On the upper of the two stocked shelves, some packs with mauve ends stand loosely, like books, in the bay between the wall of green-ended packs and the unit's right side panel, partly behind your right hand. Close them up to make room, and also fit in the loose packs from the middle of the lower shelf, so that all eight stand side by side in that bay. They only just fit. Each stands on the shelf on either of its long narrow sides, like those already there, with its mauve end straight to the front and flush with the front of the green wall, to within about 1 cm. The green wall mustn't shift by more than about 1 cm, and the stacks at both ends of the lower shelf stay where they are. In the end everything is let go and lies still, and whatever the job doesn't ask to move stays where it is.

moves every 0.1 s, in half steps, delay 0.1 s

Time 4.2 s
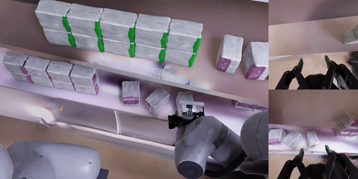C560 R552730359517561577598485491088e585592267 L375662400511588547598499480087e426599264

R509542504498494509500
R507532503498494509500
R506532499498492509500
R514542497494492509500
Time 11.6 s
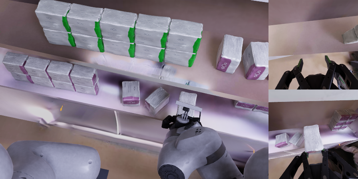C560 R545717349527563573596492472051e588593246 L375662400511588547598499480087e426599264

R471480469495502513490e544506478
R477486476494502509490e532504487
R487490486495500507490e523504493
R494494493e513502495
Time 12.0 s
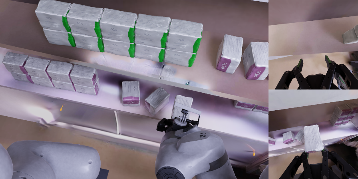C560 R539713343522568570596499471051e595594242 L375662400511588547598499480087e426599264

R497498496
hold
hold
hold
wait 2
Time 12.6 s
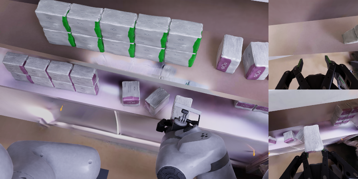C560 R539713343521568570596500471051e597594241 L375662400511588547598499480087e426599264

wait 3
R486482491
R472466481
R460434474498502500490
R461418469496502503490
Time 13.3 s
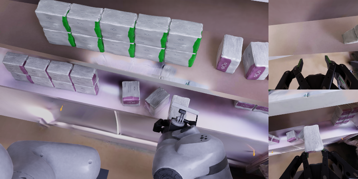C560 R535708340521569570596501471051e601595239 L375662400511588547598499480087e426599264

R472400473495502503490
R485396477
R501394484496504501490
R508394488496504503490
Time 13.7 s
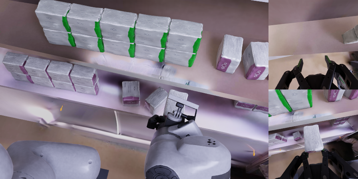C560 R529688335520571568595503470051e613600233 L375662400511588547598499480087e426599264

R524398497
R531402504498502502490
R542428514500500500490
R547450521502496498490
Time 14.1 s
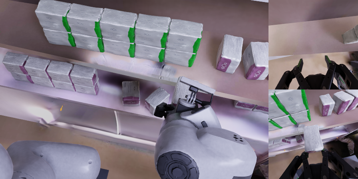C560 R534667335520572567595504468051e623606228 L375662400511588547598499480087e426599264

R555484529505494495490
R556500533505494495490
R534506524504496497490e522514497
R523504524504496497490e515508501
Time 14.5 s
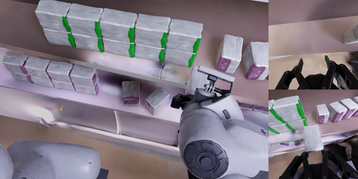C560 R545663340519570569596502471051e629611225 L375662400511588547598499480087e426599264

R521504524504496497490
R529508529502496498490
R521504522
R514500518
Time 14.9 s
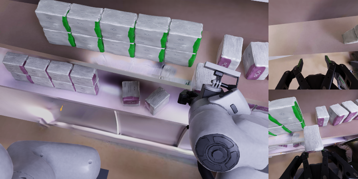C560 R549665345518569570596502474051e632613225 L375662400511588547598499480087e426599264

R508502517504498497490
R508502519
R508504519
R508502517
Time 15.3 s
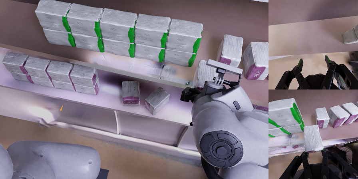C560 R551665347518568571597501475051e631613224 L375662400511588547598499480087e426599264

R506502517e499492513
R505500515e501492514
R502500510
R499498504
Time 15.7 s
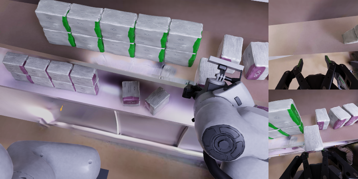C560 R552666350518568571597501475051e631612225 L375662400511588547598499480087e426599264

hold
hold
hold
hold
hold
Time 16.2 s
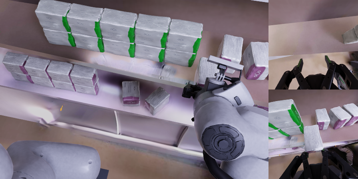C560 R552666350518568571597501475051e631611226 L375662400511588547598499480087e426599264

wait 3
R503502514500498498490
R506504527500494498490
R510504549
R513502561
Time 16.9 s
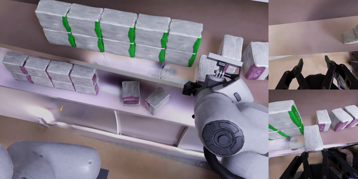C560 R553666354517568571597500476051e629610227 L375662400511588547598499480087e426599264

R514502567
R512504565
R525502540
R534500517
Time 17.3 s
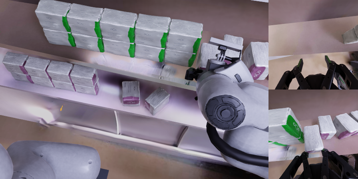C560 R557667366517568571597500477051e624605231 L375662400511588547598499480087e426599264

R542498495
R543500489
R541502489
R541502489
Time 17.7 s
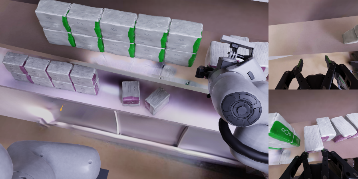C560 R565667367517568571597500477051e627608228 L375662400511588547598499480087e426599264

R541502489
R543502489e534536477
R543504489e534538477
R541504489
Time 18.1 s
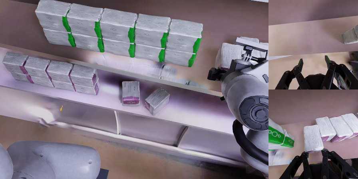C560 R573667365517568571597500477051e631614222 L375662400511588547598499480087e426599264

R539502490
R539502490
R523504493
R517504494
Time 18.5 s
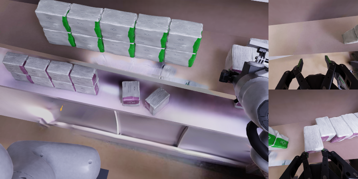C560 R581667363517568571597500477051e635620218 L375662400511588547598499480087e426599264

R517504494
R515502495e518520496
R513502495e520522496
R511504496
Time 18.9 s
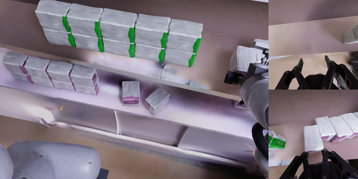C560 R584667363517568571597500477051e636623215 L375662400511588547598499480087e426599264

R516502497
R517504494
R515504495
R513504495
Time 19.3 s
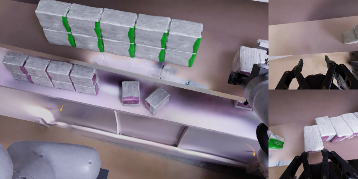C560 R586667362517568571597500477051e638626214 L375662400511588547598499480087e426599264

R509504496
R507504496e515512503
R504504497e513510505
R502504498
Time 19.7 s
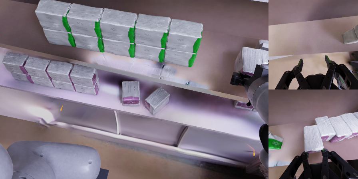C560 R588667362517568572597500477051e638628213 L375662400511588547598499480087e426599264

hold
hold
hold
R500502498500500500522
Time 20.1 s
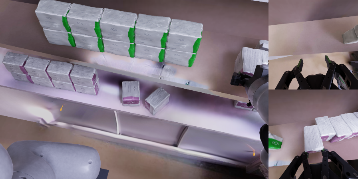C560 R588668362517568571597500477051e640628214 L375662400511588547598499480087e426599264

R500502498500500500522
R500502498500500500522
R498498500500500500515
R495502485490498502505
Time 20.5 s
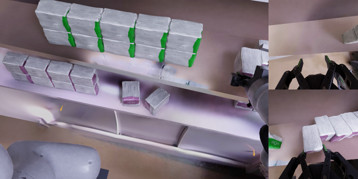C560 R588668361517568571597500477070e640629214 L375662400511588547598499480087e426599264

R489508470480498504500
R487508460475496505500
R488508462475496505500e531514522
R493504475484498503460e524510517
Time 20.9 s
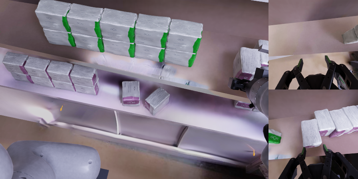C560 R587670356514577562598500478072e643631215 L375662400511588547598499480087e426599264

R496500489494500501460
R498500498500500500460
R500502500500500500469
R500500500502500500479
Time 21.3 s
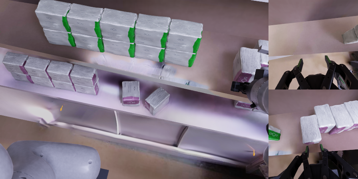C560 R586670353513580558598500479045e646632217 L375662400511588547598499480087e426599264

R500500500500500500489
R503500516
R505498532
R506500540
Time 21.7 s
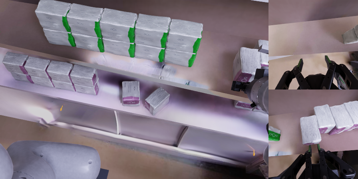C560 R586670355513580558598500478029e645631218 L375662400511588547598499480087e426599264

R505500534
R503500524
R503500514e512498516
R501500512e512498516
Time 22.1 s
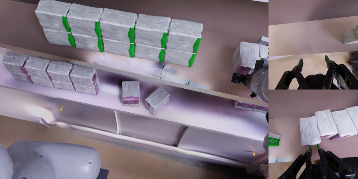C560 R588670361513580558598500478029e644625222 L375662400511588547598499480087e426599264

R501498514
R503498516
R504500518
R501500516
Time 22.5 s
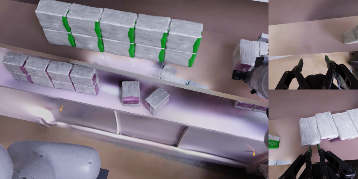C560 R588670363513580558598500478029e645624224 L375662400511588547598499480087e426599264

R501500512
R499500506
hold
hold
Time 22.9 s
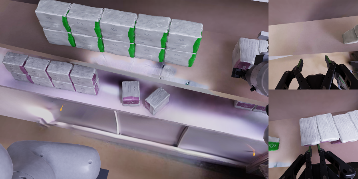C560 R588670365513580558598500478029e644623225 L375662400511588547598499480087e426599264

hold
R486500482
R473498461
R457500450498506498500
R450500455496510499500
R437502470496510499540
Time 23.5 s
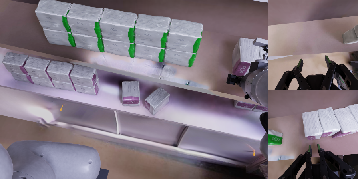C560 R582670358514580558597500476029e645624224 L375662400511588547598499480087e426599264

R431502476496508499540
R435502481496510499540
R435504483493512497539
R434504487493510497530
